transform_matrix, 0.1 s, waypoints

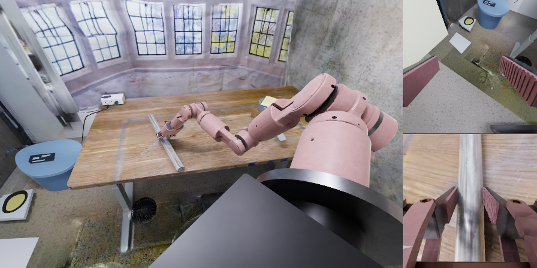R 724 -441 28, 60 1 -80, -28 -93 -22, 36. L 569 444 -11, 73 0 -69, 0 -100 -1, 81. Base. Head -45 41. Camera 40 -42 724, 53 -53 -66, -71 -71 0
right matrix: 0.745 -0.282 0.605 0.724 -0.360 -0.933 0.008 -0.441 0.562 -0.224 -0.796 0.028; gripper: 0.036
left matrix: 0.687 -0.001 0.727 0.569 -0.006 -1.000 0.004 0.444 0.727 -0.007 -0.687 -0.011; gripper: 0.081
base: 0.000 0.000 0.000
head: -0.785 0.714

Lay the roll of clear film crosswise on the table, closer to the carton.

right matrix: 0.744 -0.282 0.606 0.724 -0.360 -0.933 0.008 -0.441 0.563 -0.225 -0.795 0.028; gripper: 0.022
left matrix: 0.686 -0.002 0.727 0.570 -0.006 -1.000 0.003 0.444 0.727 -0.007 -0.686 -0.011
base: 0.000 0.000 0.001
head: -0.782 0.714
